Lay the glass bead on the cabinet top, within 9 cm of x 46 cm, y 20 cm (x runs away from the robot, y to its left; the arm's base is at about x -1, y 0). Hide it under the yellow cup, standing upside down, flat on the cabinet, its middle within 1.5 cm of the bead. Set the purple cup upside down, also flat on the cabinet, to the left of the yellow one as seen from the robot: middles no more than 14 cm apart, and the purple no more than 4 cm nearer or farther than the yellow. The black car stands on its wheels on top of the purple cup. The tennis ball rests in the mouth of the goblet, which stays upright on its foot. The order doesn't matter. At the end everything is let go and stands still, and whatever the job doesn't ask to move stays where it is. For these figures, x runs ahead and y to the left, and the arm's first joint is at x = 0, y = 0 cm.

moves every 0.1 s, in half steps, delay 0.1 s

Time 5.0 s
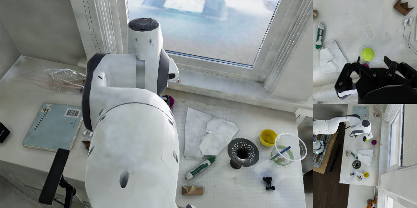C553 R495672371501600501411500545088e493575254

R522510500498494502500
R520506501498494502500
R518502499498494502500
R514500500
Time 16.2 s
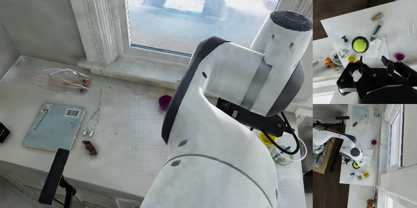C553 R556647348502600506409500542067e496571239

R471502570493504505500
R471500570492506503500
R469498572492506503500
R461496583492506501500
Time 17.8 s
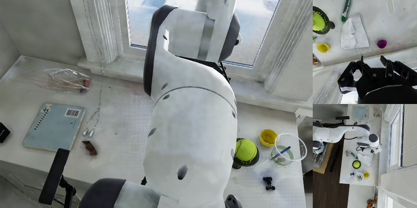C553 R533651387500600508410496544067e504582265

R478536560493504497500
R477542567495504497500
R475546571495504497500
R474548575497506496500
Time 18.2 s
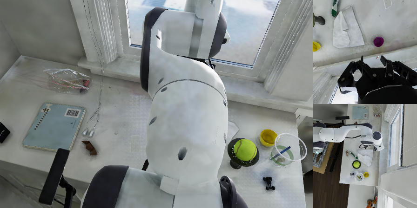C553 R527657395500600508410497544067e504587271

R480542564497506496500
R483542559497504496500
R488540553
R492538550499504496500
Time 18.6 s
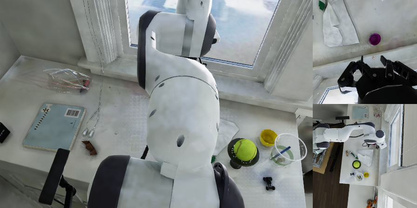C553 R523663401500600507410496544067e504592277

R493536546499504496500
R494530539499504496500
R499528531497504496500
R500526526497504496500
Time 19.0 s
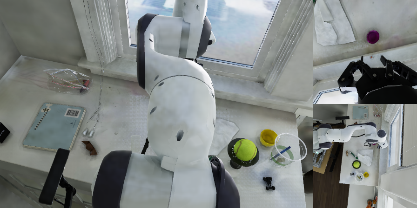C553 R522667405499600508410496544067e505595280

R504526522497504494500
R503526520499504494500
R503528520499504494500
R503524516497504494500
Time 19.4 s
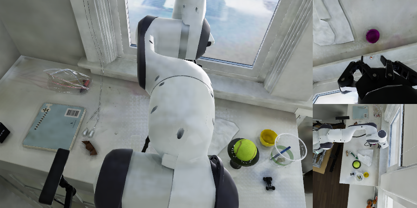C553 R522669406499600508411496544067e505596282

R502520514497504494500
R502514512497504494500
R502510512499504494500
R504510512499504494500
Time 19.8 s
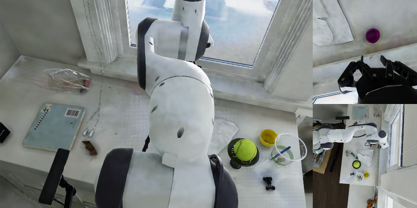C553 R522671406499600508411496545067e505597282

R504510512497504494500
R502510510
R502508510
R505504503
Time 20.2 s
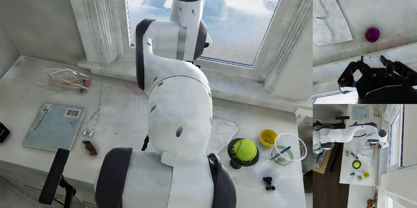C553 R521672408501600508411498546067e504598283

R506500499
R505496495
R503494491
R499496494
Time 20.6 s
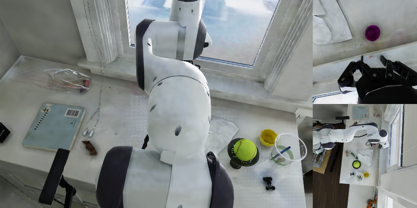C553 R522672408502600507411498546067e504599284

R497498494
R497500496
hold
hold
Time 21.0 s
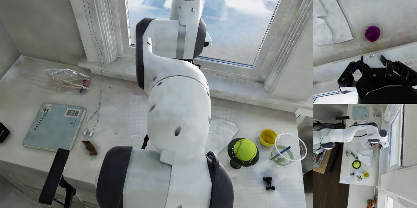C553 R522672408502600506411499546067e504599285

hold
R498506500
R494512503
R494514503500500502460
R496514503500500502460
R498510502502500500460
R498508502502500500460
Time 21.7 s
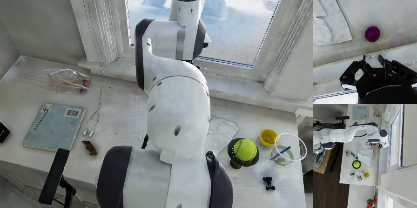C553 R522673408502600506411499546044e504600285

R494510503502500502460
R496512501502500502467
R500514500500500502477
R502514500500500502487
